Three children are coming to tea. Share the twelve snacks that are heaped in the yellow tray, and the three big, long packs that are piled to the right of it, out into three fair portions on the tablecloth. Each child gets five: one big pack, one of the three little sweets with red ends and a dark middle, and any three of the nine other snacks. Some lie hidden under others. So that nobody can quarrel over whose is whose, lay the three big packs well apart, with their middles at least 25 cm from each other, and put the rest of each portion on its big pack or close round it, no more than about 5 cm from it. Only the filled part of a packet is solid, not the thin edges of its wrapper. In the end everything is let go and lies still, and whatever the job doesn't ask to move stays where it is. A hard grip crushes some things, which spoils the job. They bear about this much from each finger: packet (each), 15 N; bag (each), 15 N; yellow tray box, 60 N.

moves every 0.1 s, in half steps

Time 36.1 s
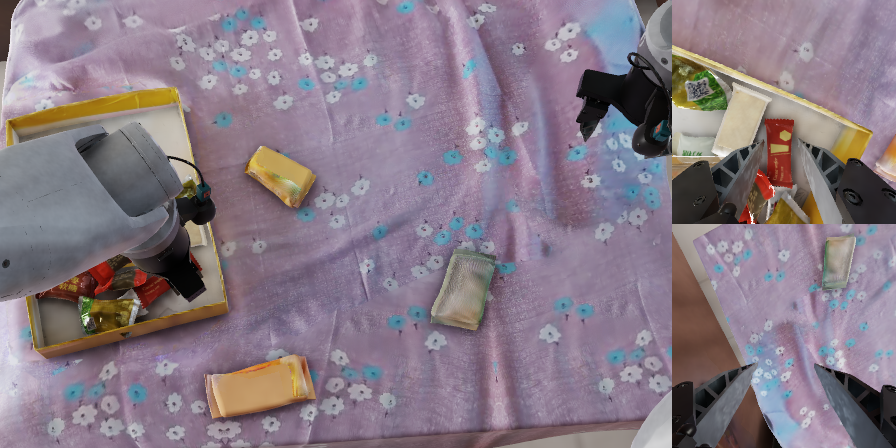C567 R578669344500600500406500534065e568541302 L448703319499600501562502422037e427582269

L500500500500500500491
L500500500500500500491
L500500500500500500491
L500500500500500500491
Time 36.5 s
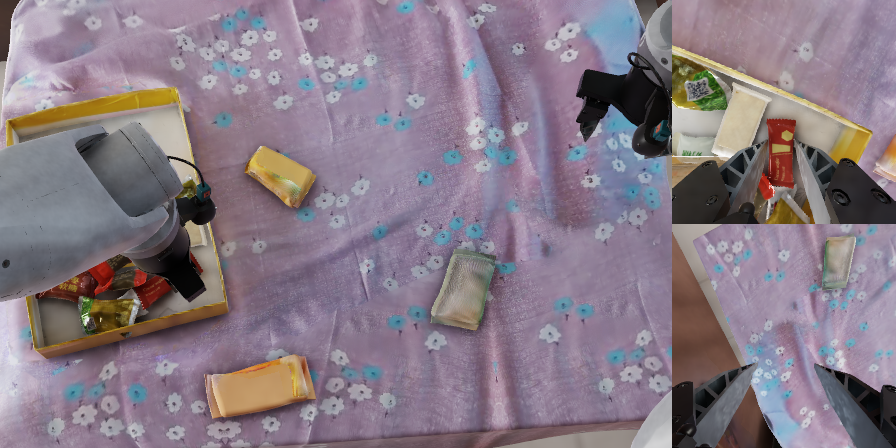C567 R578669344500600500406500534065e568541302 L448703319499600501562502422030e427582269

L500500500500500500495
L500500500500500500495
L500480500500500500495
L500458500500500500506
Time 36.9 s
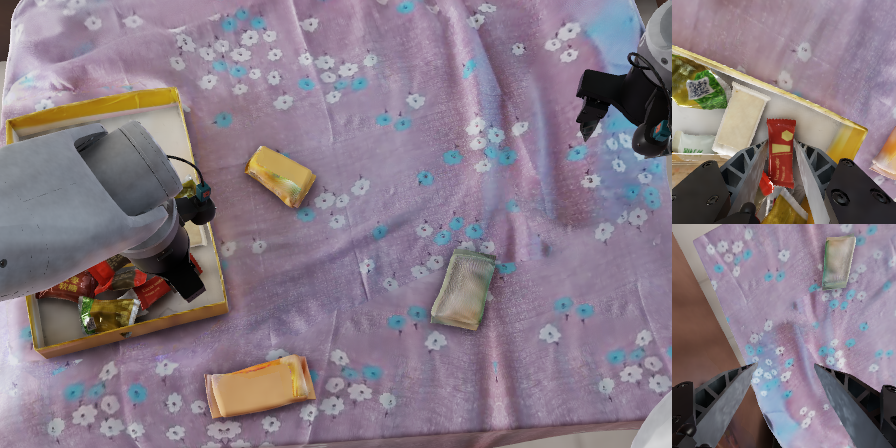C567 R578669344500600500406500534065e568541302 L448701319498600501562502422030e426580269

L513430487501502498500
L526416473501504498500
L538432462500510500500
L544456456502514501500
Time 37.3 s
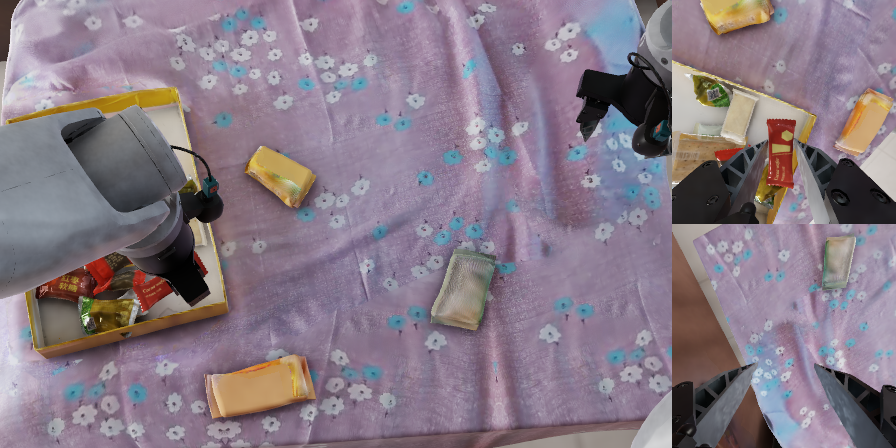C567 R578669344500600500406500534065e568541302 L454688313499600501559502419030e424570265

L530480466500508500500
L530490466500510500500e513470498
L537492458500516500500e519468500
L543496449500522500500
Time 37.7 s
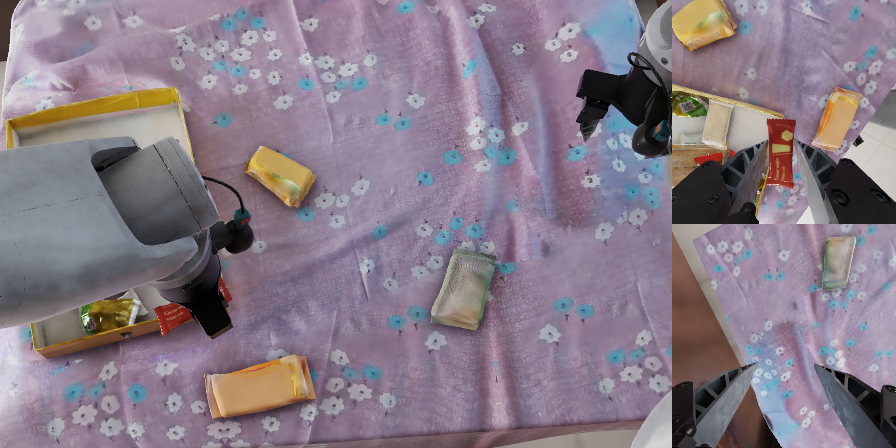C567 R578669344500600500406500534065e568541302 L461686305499600501551502414030e426565264

L541500453500522500500
L541504453500522500500
L542504457500524500500
L539508460500524500500e523490512
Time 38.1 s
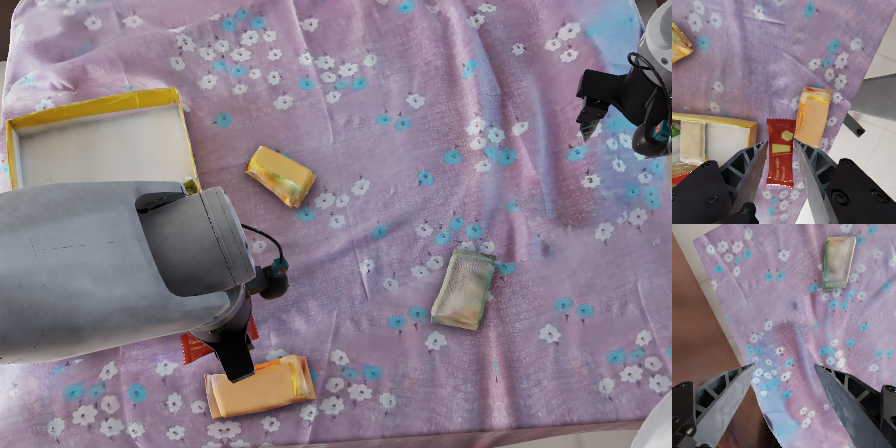C567 R578669344500600500406500534065e568541302 L469687296500600502537502407030e428564265

L536512463500522500500e527492513
L527516463499520502500
L526520467500520500500
L526524467498516499500
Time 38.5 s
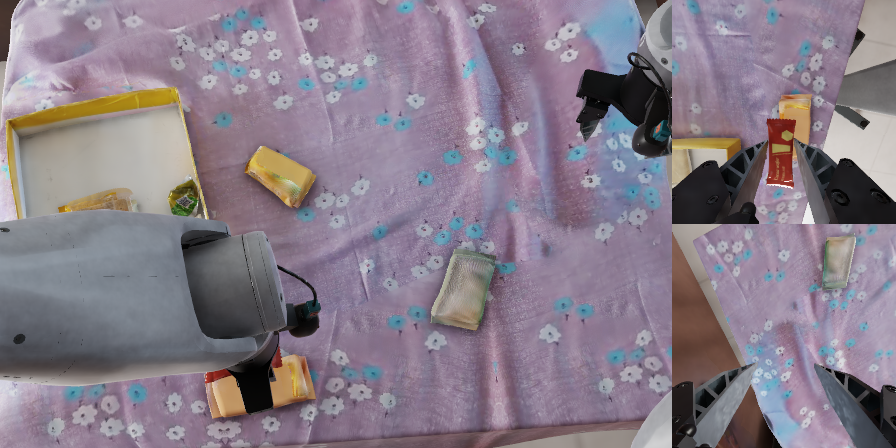C567 R578669344500600500406500534065e568541302 L475690290500600502524502403030e432564268

L523524470497512501500
L515516480498508499500
L509516486500506500500
L505520491
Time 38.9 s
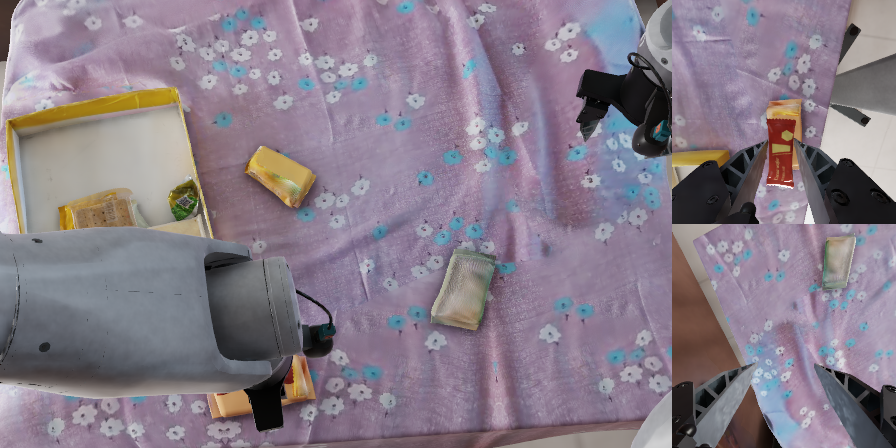C567 R578669344500600500406500534065e568541302 L478694287500600502519502402030e434567270

L506520487498504499500
L504512493
L501512498
L500514500
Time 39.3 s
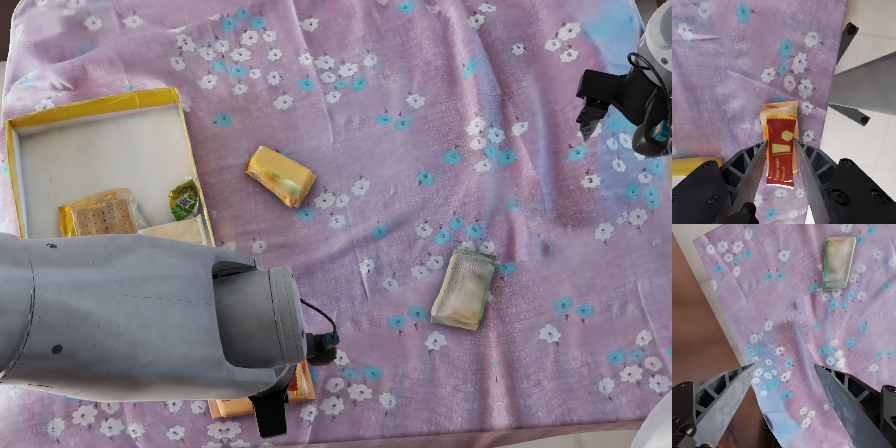C567 R578669344500600500406500534065e568541302 L479696286500600501518501402030e434569271

L499516497
L501516498
L501514498
L500508500
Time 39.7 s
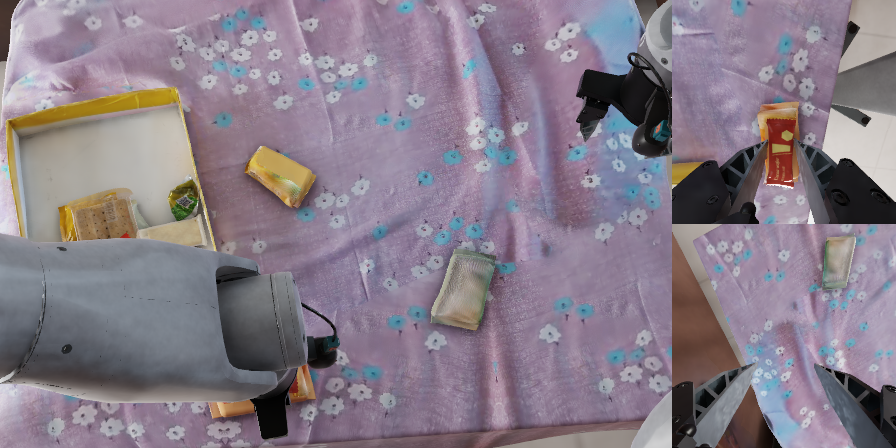C567 R578669344500600500406500534065e568541302 L479699285500600501518501402030e435571272

hold
hold
hold
hold
L500500500500500500521
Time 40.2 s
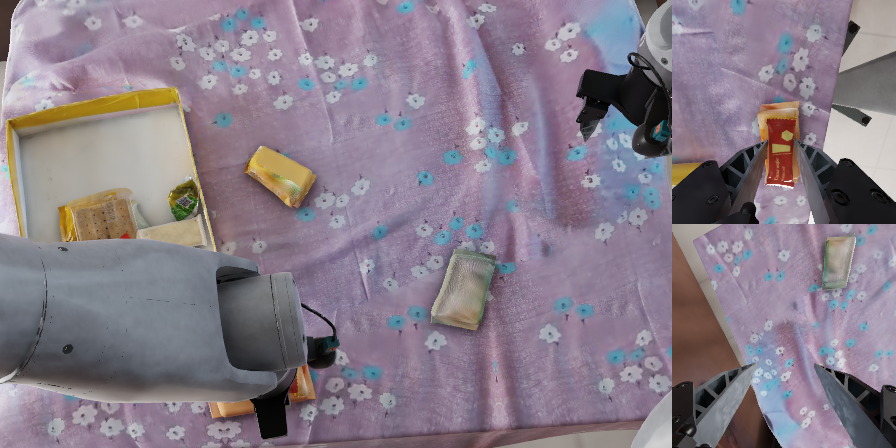C567 R578669344500600500406500534065e568541302 L479699285500600501518501402033e435572272

L500500500500500500521
L500498500500500500514
L500496500
L500476500
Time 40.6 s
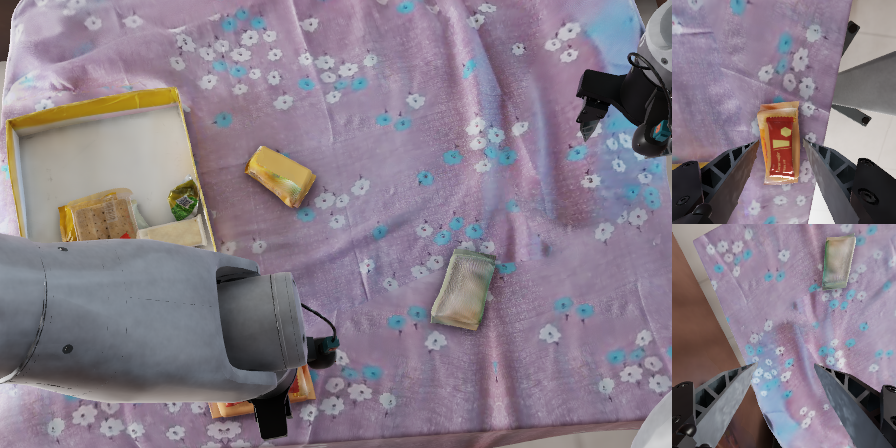C567 R578669344500600500406500534065e568541302 L479699285500600501518501402050e435572272

L497454501
L482442530
L464442556
L455456571504496501500
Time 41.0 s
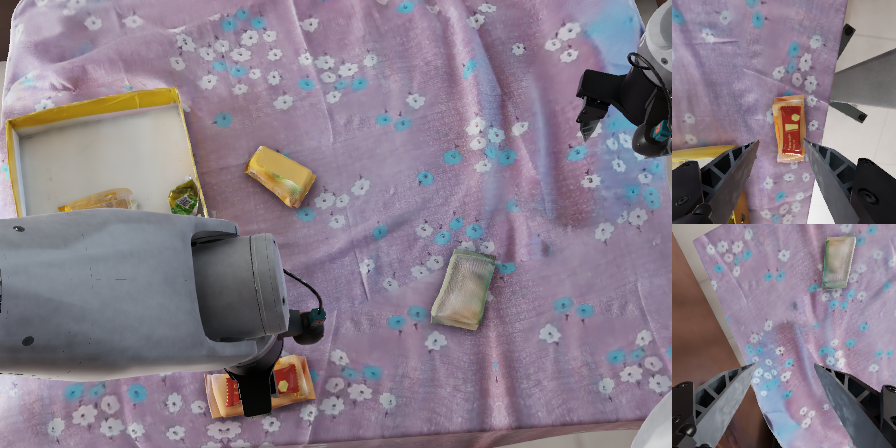C567 R578669344500600500406500534065e568541302 L475689291501600500517500401050e433563268

L454470569503496503500
L468482544
L470488545502496501500e489500494
L464490551e487508496
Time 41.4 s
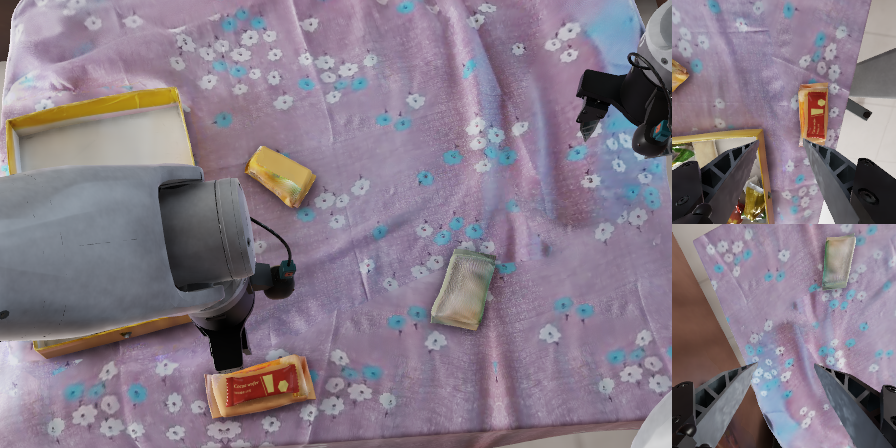C567 R578669344500600500406500534065e568541302 L469685299499600500518501402050e433561266

L461492561501494498500
L460496556500492500500
L461498552500494500500
L466498550500494500500
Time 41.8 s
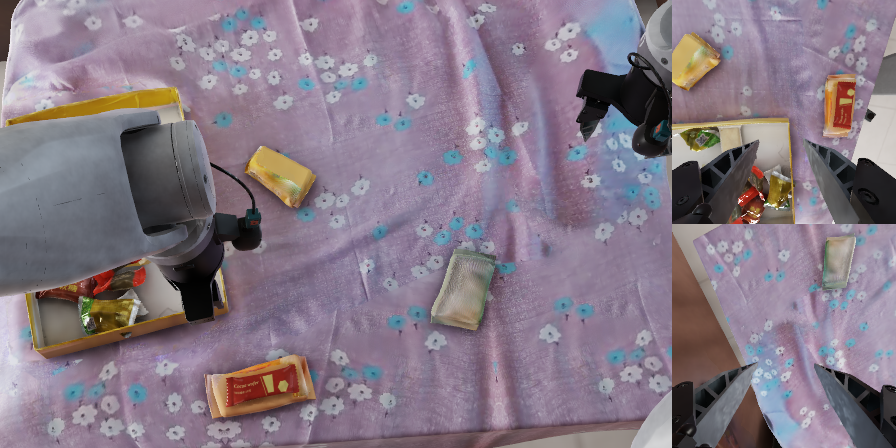C567 R578669344500600500406500534065e568541302 L460684312500600500523500403050e432563267

L468498546
L468498544500496500500
L470498540500494500500
L471498541
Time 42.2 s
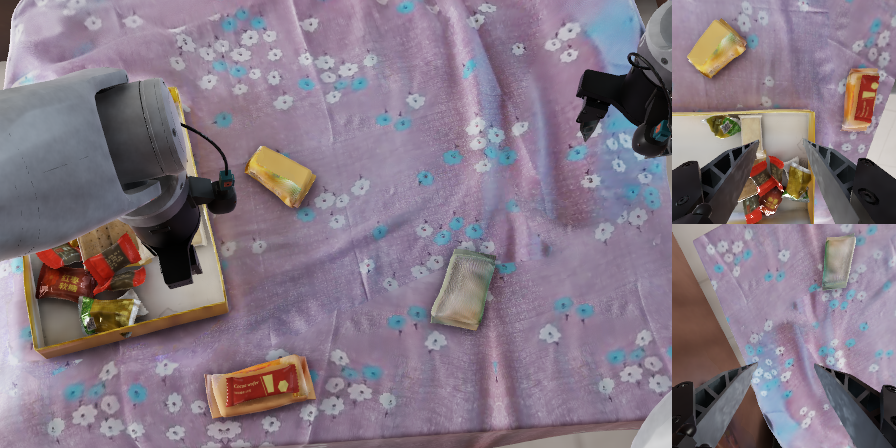C567 R578669344500600500406500534065e568541302 L454684320500600500526500403050e433565269

L475500538500496500500
L475500536e499524508
L484500522499498502500e496518505
L492500518500496500500
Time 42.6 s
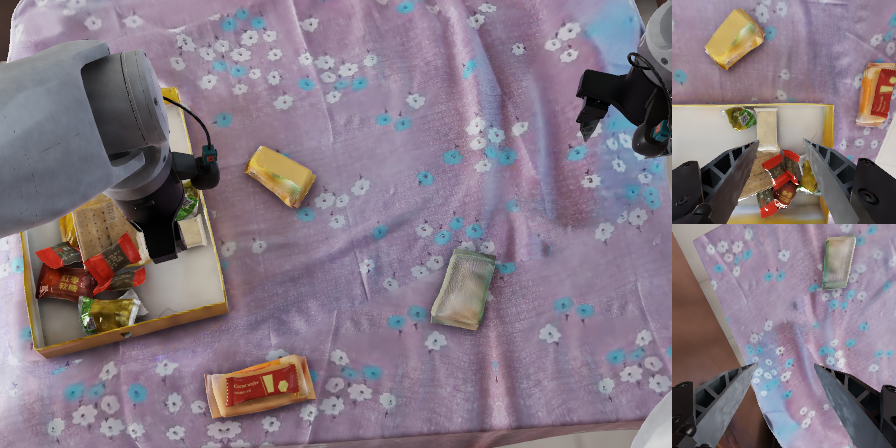C567 R578669344500600500406500534065e568541302 L450684326500600499527500404050e433568270

L490498518
L487498519
L492500512
L492502510
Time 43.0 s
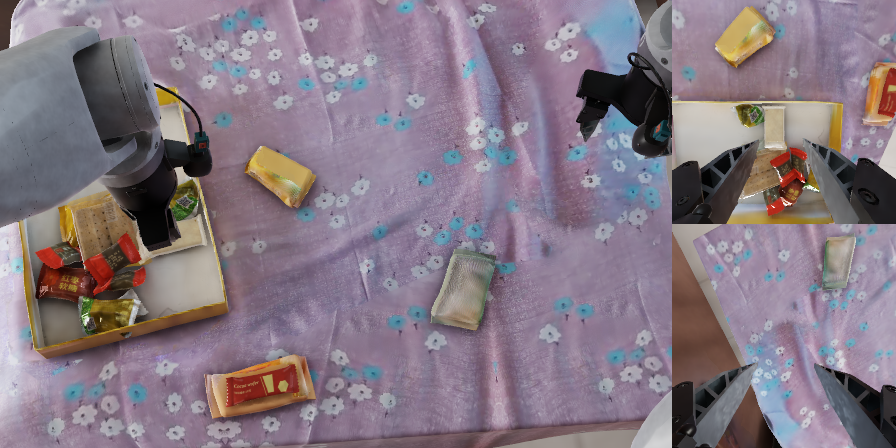C567 R578669344500600500406500534065e568541302 L448683329500600500528500404050e434570271

L492500510
L492500512
L492500512
L492500510498498499500
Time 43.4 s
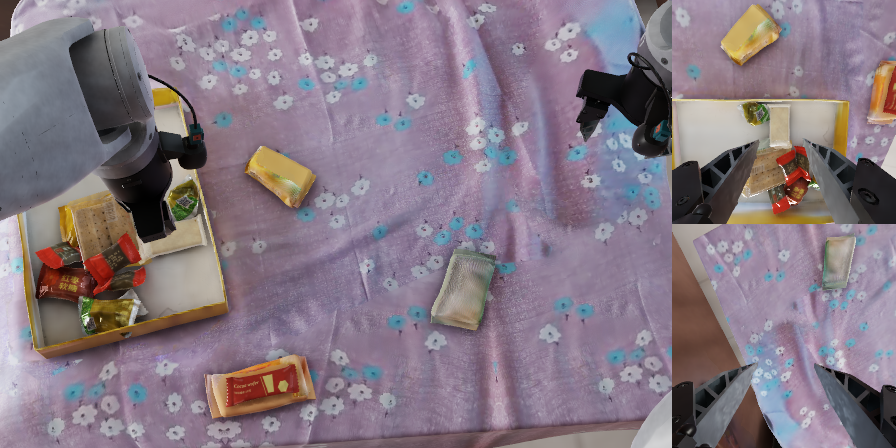C567 R578669344500600500406500534065e568541302 L447683331500600499528500404050e435571272

L496500507
hold
hold
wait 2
L494516498
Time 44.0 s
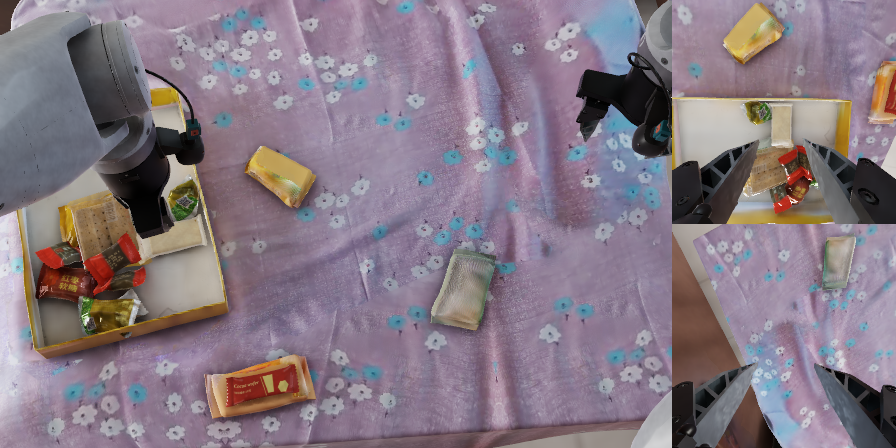C567 R578669344500600500406500534065e568541302 L446684332500600499529499404050e435573272

L491532497
L491542495
L492544497
L496544499
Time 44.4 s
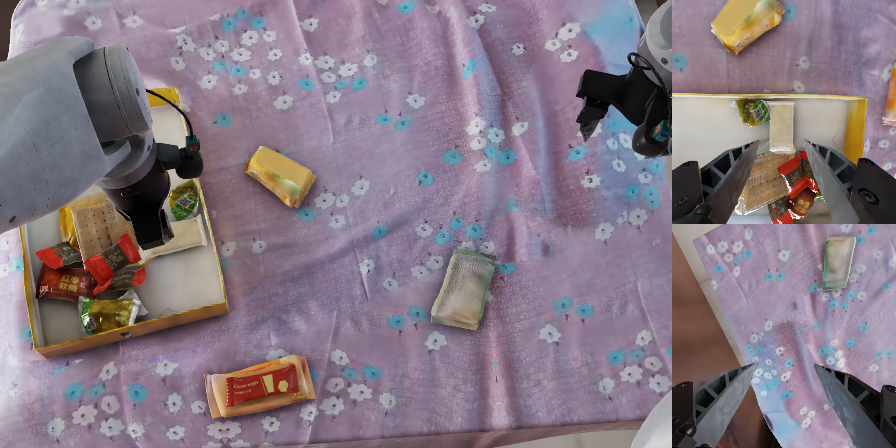C567 R578669344500600500406500534065e568541302 L445691332500600499529499404050e435578273

L499542497
L501526498
L500520500
L499520502
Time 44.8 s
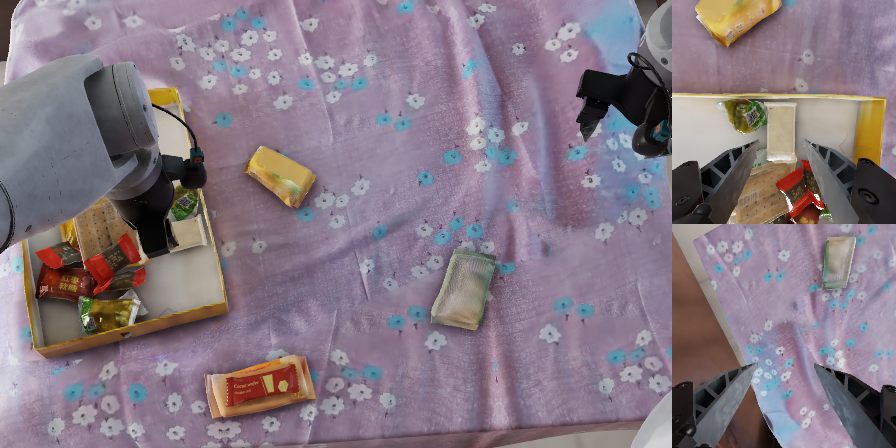C567 R578669344500600500406500534065e568541302 L445696331500600499529499404050e435582274

L500522500
L500514500
L499512502
L499514502
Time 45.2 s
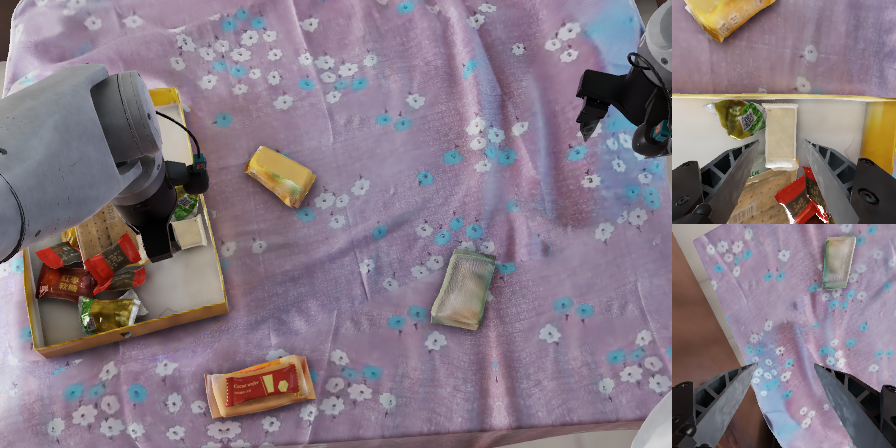C567 R578669344500600500406500534065e568541302 L445700331500600499529498404050e436585274

L500516500
L500514500
L497512501
L497506501
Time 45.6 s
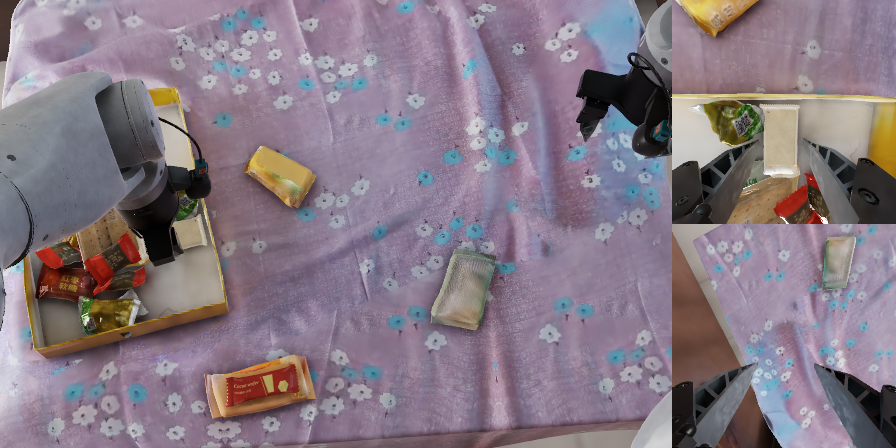C567 R578669344500600500406500534065e568541302 L445703331500600498529498404050e436587275

hold
hold
hold
L499500502502502501495
L500500500502502501495
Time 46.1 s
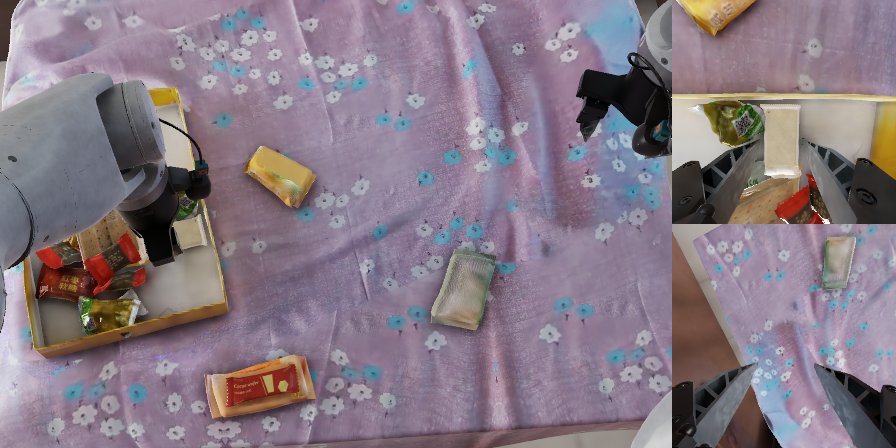C567 R578669344500600500406500534065e568541302 L445703331500600499528499404048e436587275

L501498498500500500491
L497498501500500500491
L499498502500500500491
L499500502500500500491
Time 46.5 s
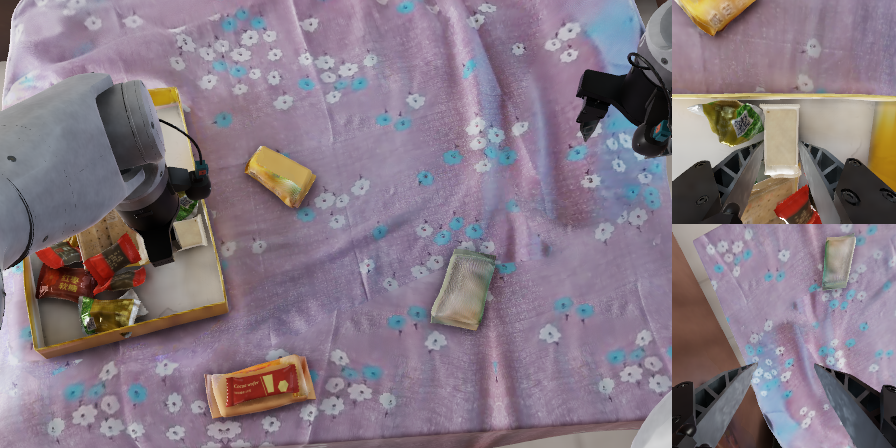C567 R578669344500600500406500534065e568541302 L445703331500600499529499404037e436587275

L500500500500500500491
L500500500500500500491
L503500499500500500495
L500500500500500500495
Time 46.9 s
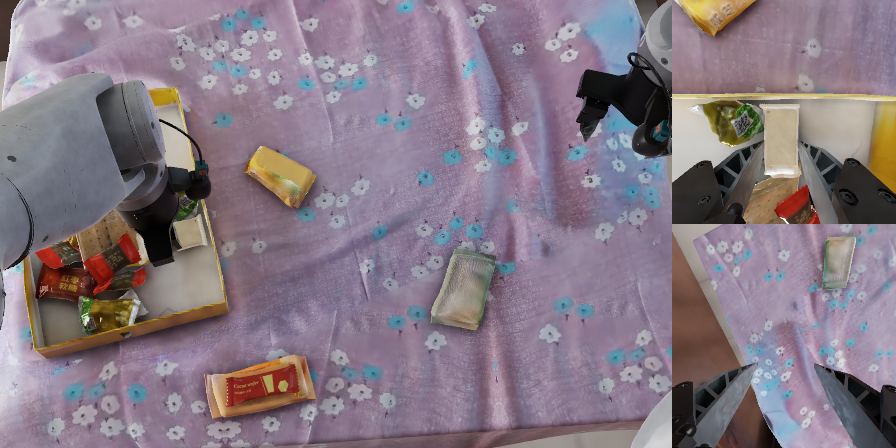C567 R578669344500600500406500534065e568541302 L445703331500600499528499404036e436586275

L500478500500500500495
L500454500500500500506
L503418505500502500500
L505394504
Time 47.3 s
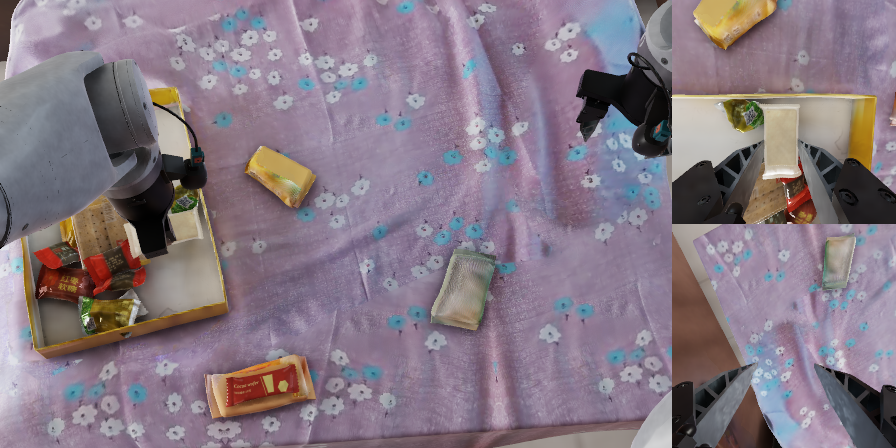C567 R578669344500600500406500534065e568541302 L445692331500600498527498404036e436579274

L530414512503506499500
L552444515503510499500
L544476506500508500500
L547492510500510500500e513504506
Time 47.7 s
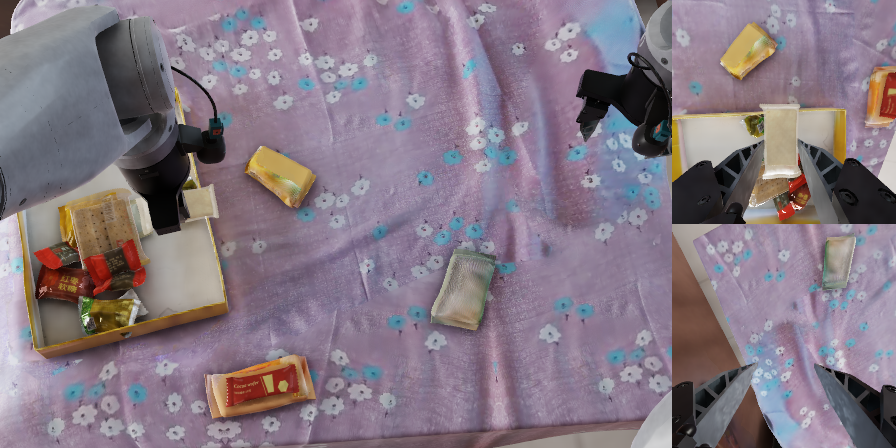C567 R578669344500600500406500534065e568541302 L452682333500600499522499402036e438572273

L560504510500514500500e520516511
L572516512501518498500
L563524508500518500500
L554530508500518500500
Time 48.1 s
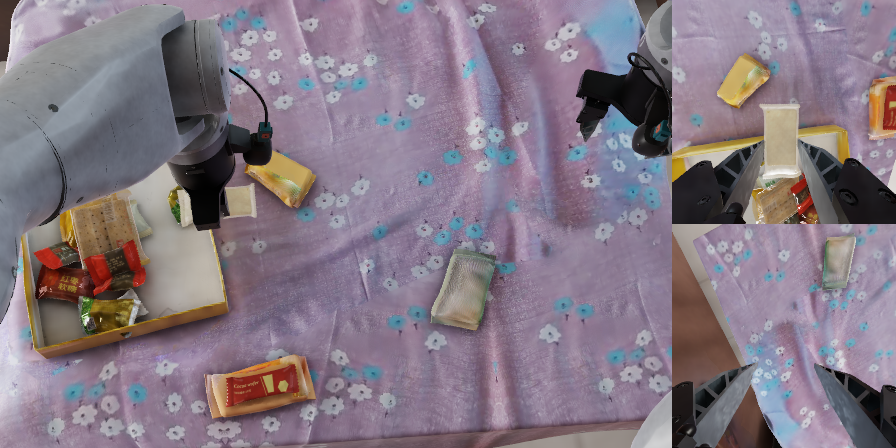C567 R578669344500600500406500534065e568541302 L463684335499600499512499401036e443575276

L551536506499520497500
L542540506498518499500
L534542505500516500500
L533540503500514500500
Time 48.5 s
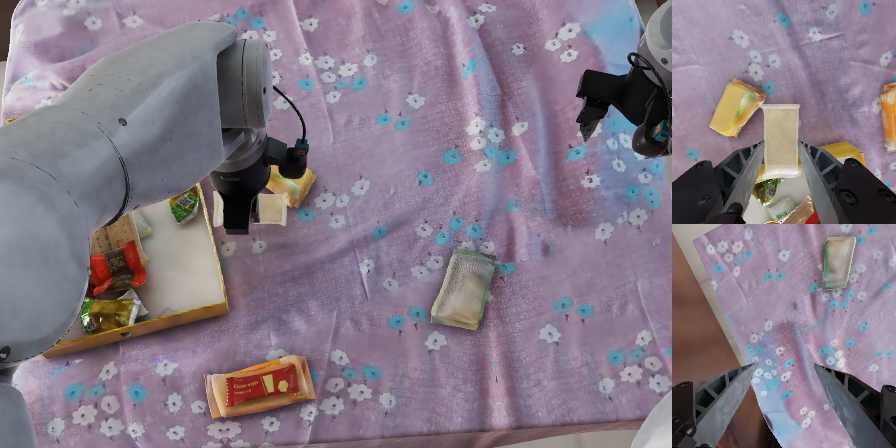C567 R578669344500600500406500534065e568541302 L472692337500600499498499400036e450582279

L527536503500512500500
L519524500498508499500
L511522499e502530501
L508524503500504500500e498532499
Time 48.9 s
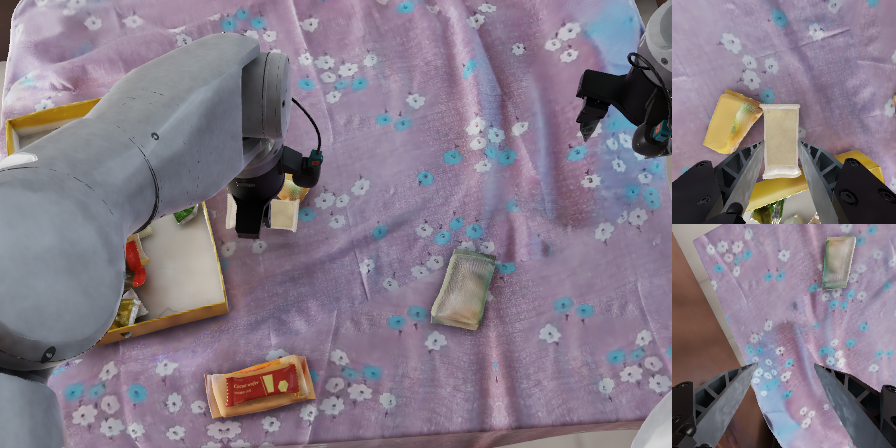C567 R578669344500600500406500534065e568541302 L475696338499600499493499400036e452587280

L513526498
L509516499
L506512500
L502514501
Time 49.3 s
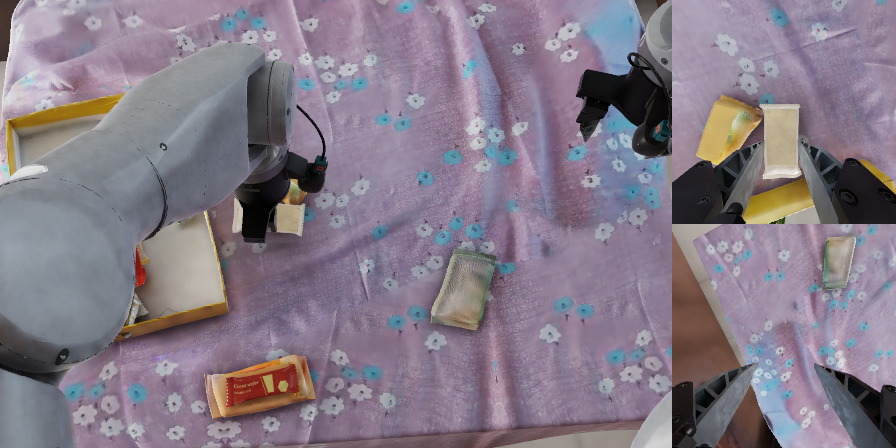C567 R578669344500600500406500534065e568541302 L476700338500600499492499400036e453591280

L501518498
L501518498
L501516498
L501510498e494516498
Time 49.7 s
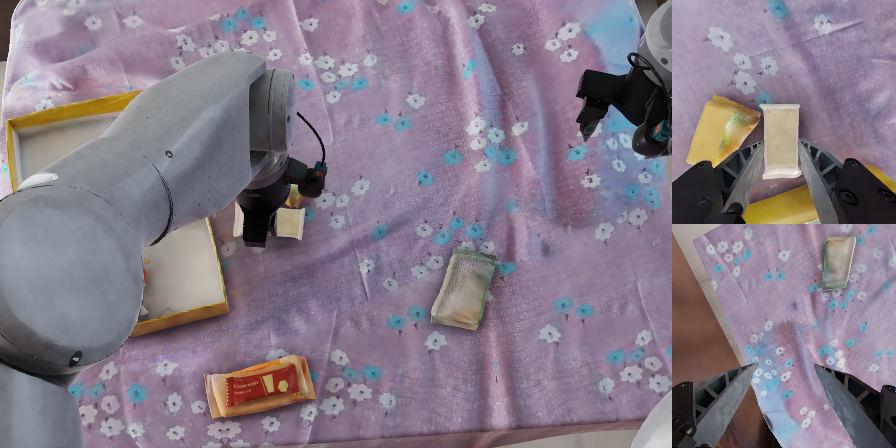C567 R578669344500600500406500534065e568541302 L476703337500600499492499400036e453593280

L503506499e492512497
L504502499
hold
hold
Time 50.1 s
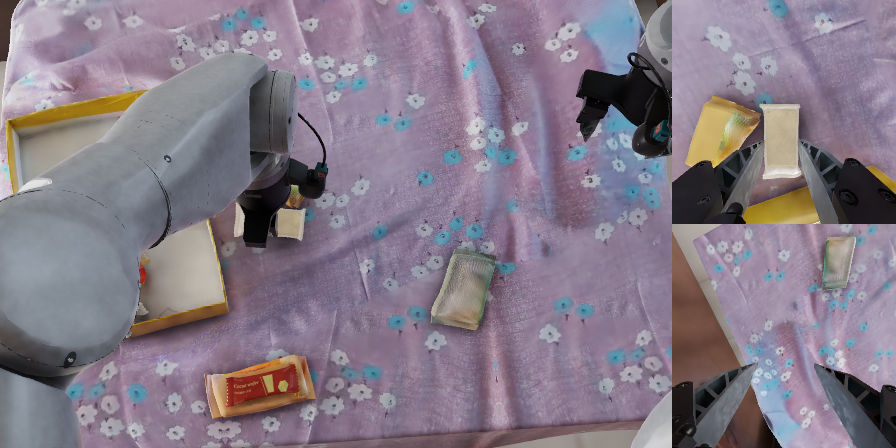C567 R578669344500600500406500534065e568541302 L476703338500600499492499400036e453595279

hold
hold
L500500500500500500526
L500500500500500500526
L500498500500500500517
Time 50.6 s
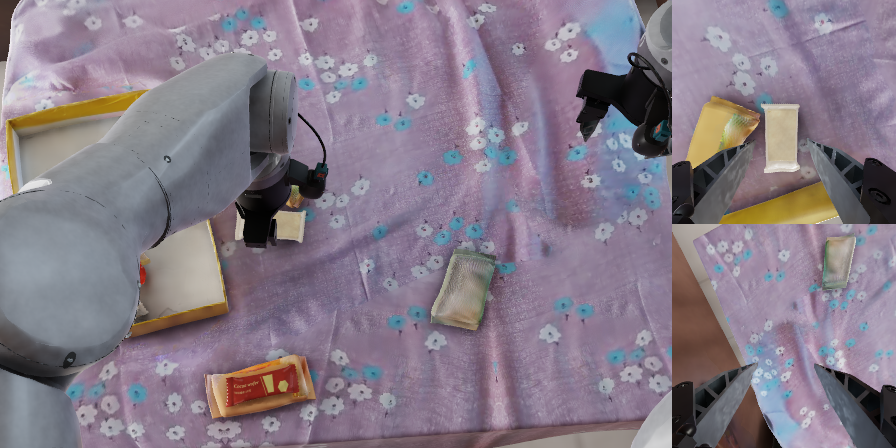C567 R578669344500600500406500534065e568541302 L476704337500600499492499400060e452594279

L500496500
L500476500
L500456500
L469438511
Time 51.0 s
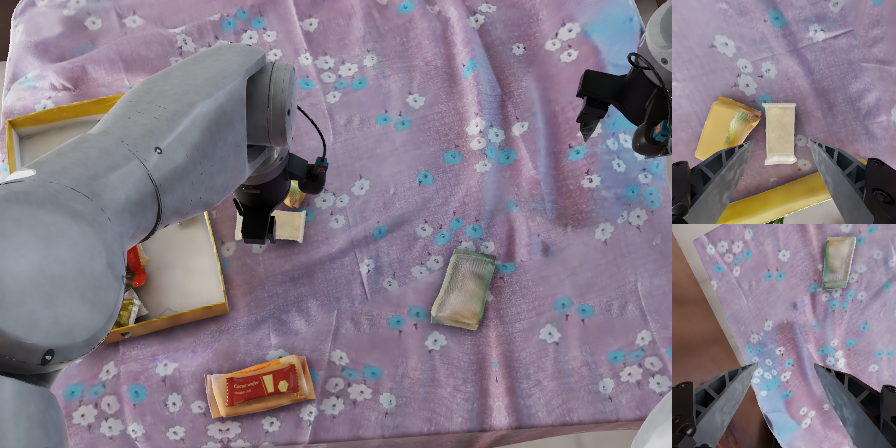C567 R578669344500600500406500534065e568541302 L476698337500600498491498400061e450591279

L440432516500498500500e453460489
L423434521502494501500e452466486
L430440519503494499500
L438456515500494500500
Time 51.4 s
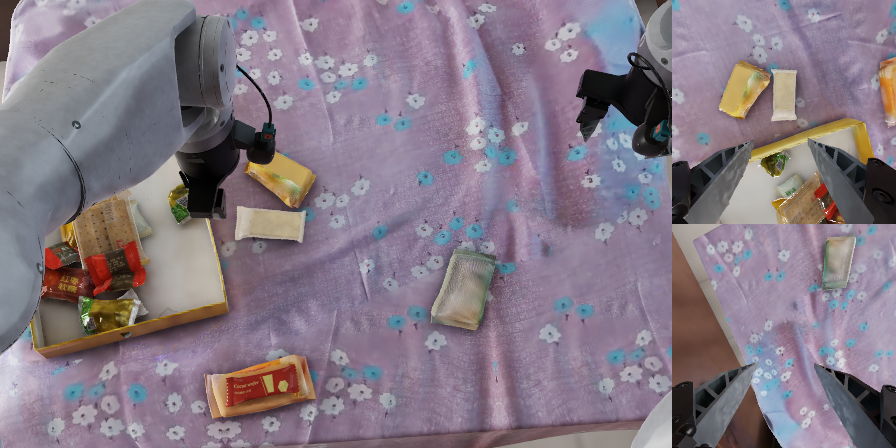C567 R578669344500600500406500534065e568541302 L463687340500600498494498400061e443584277

L444470515500492500500
L451494513500492500500
L454510512500492500500
L466530506499492502500
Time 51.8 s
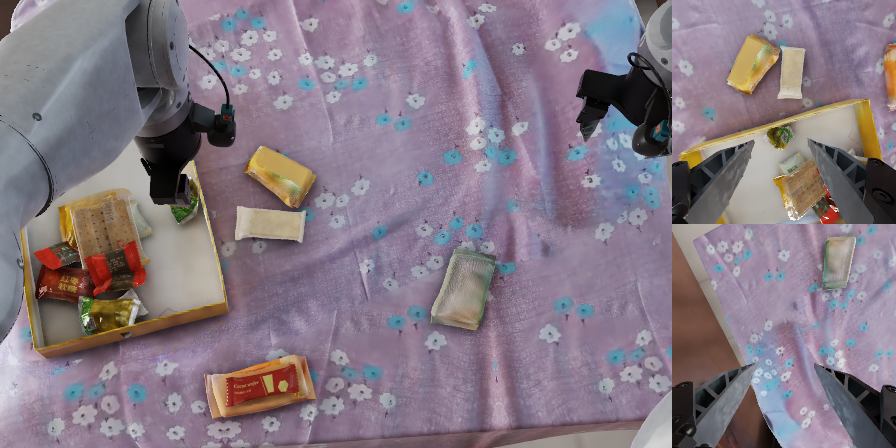C567 R578669344500600500406500534065e568541302 L453685343500600498499498400061e440585276

L475538504499492502500
L489542501498494499500
L496542499498494499500
L501528498
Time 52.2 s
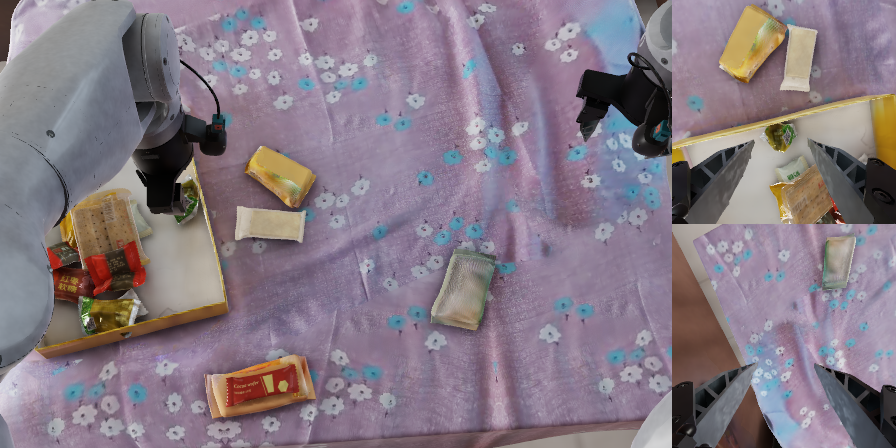C567 R578669344500600500406500534065e568541302 L450693343500600498505497400061e442592277

L503522499
L502520501
L503524499
L503516499
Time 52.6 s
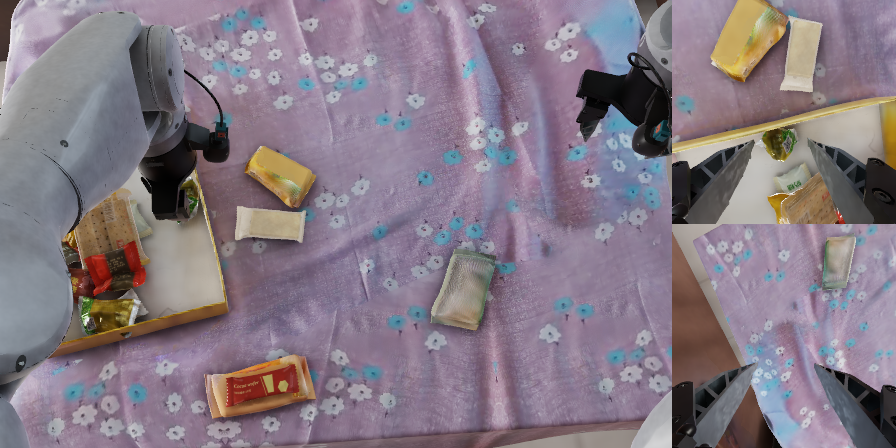C567 R578669344500600500406500534065e568541302 L450697343500600497505497400061e443596277

L500514500
L500514500
L503516499
L503516499
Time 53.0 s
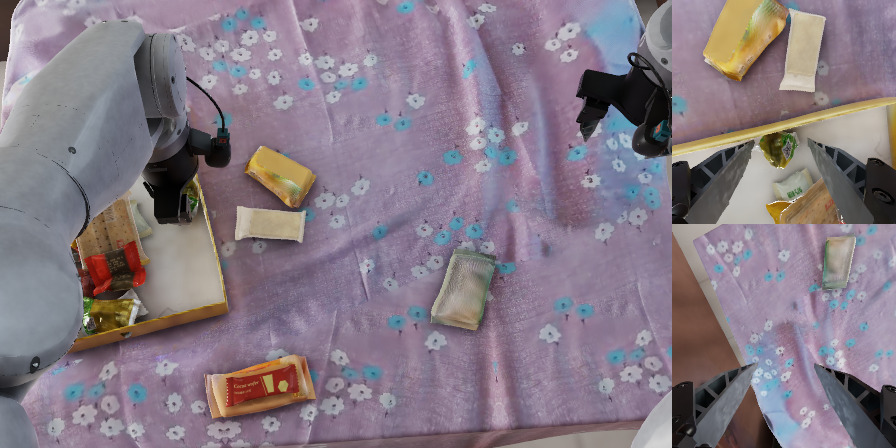C567 R578669344500600500406500534065e568541302 L450699343500600497505497400061e444598277

L502512501
L500508500
hold
hold
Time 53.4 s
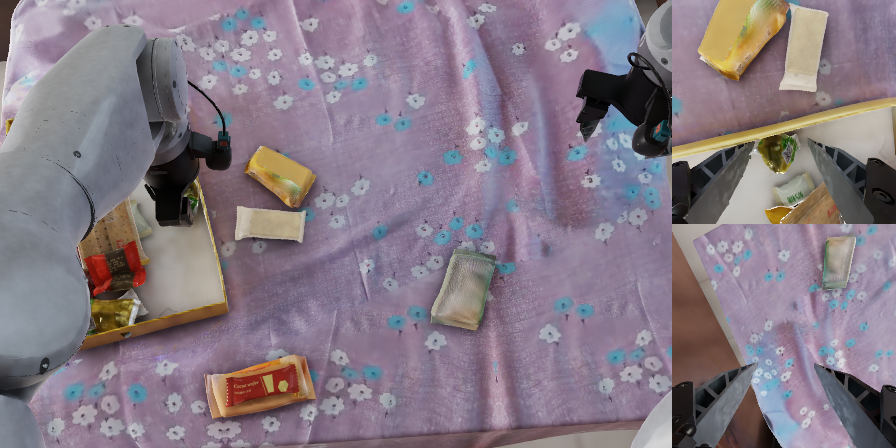C567 R578669344500600500406500534065e568541302 L450701343500600497505497400061e445599277

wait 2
L502500501500500500495
L502500501500500500495
L500500500500500500491
L500500500500500500491
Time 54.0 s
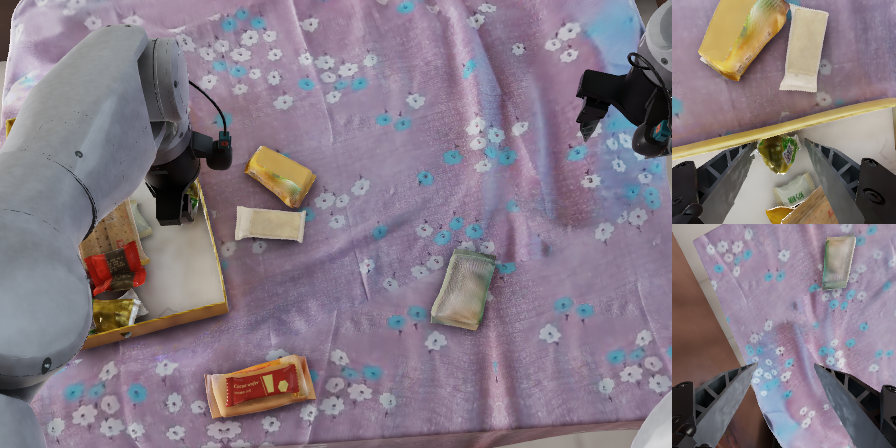C567 R578669344500600500406500534065e568541302 L450701343500600497505497400055e445599277

L500500500500500500491
L500500500500500500491
L500500500500500500491
L500500500500500500491
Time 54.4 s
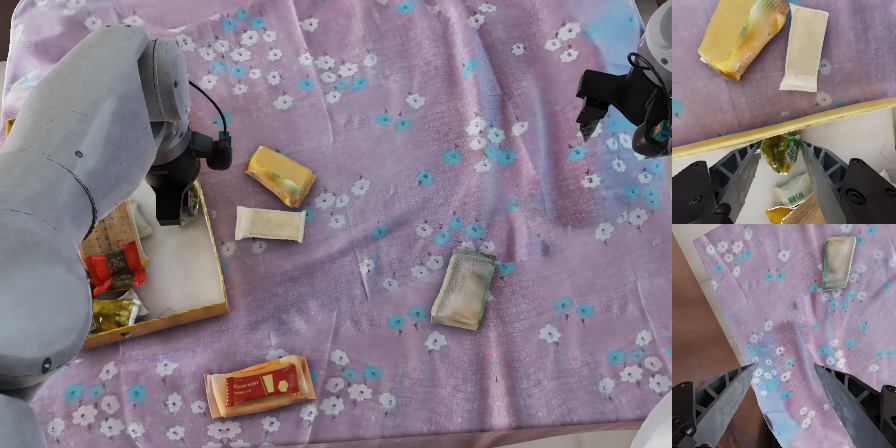C567 R578669344500600500406500534065e568541302 L450701343500600497505497400040e445599277

L500500500500500500491
L500500500500500500491
L500500500500500500491
L500500500500500500491
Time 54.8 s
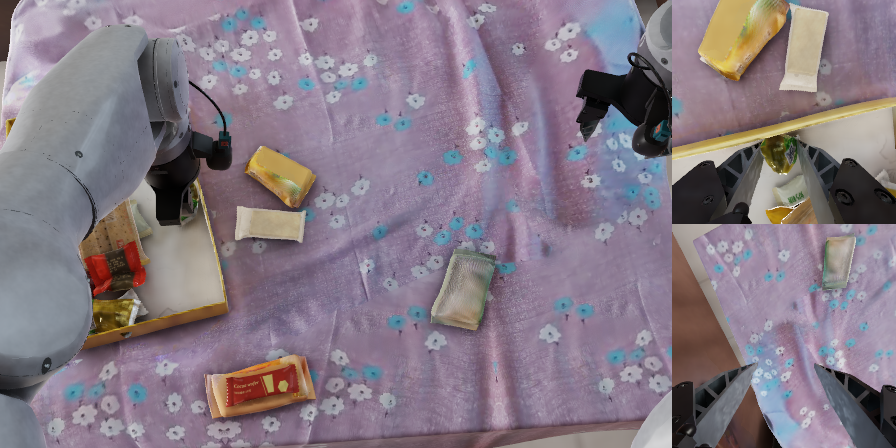C567 R578669344500600500406500534065e568541302 L450701343500600497505497400033e445599277

L500500500500500500495
L500500500500500500495
L496476499500500500495
L491454497500500500506
